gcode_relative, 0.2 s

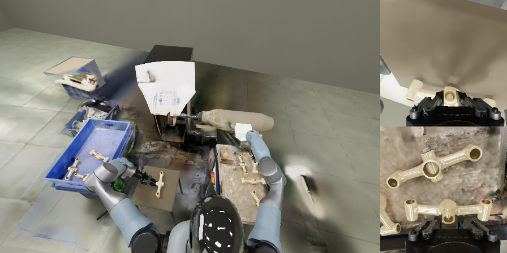R 652 -424 538, -6 -36 -93, 99 -13 -1, 25. L 387 333 497, -12 -80 -59, 96 5 -26, 24. Camera -49 73 1656, 67 4 -74, 10 -99 3

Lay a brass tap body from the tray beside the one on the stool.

T1 G91 G1 X-5.7 Y13.4 Z38.6 A0.8 B0.1 C0.1 S0.0
T2 G91 G1 X0.3 Y-0.4 Z-0.4 A-0.6 B0.0 C0.0 S37.8
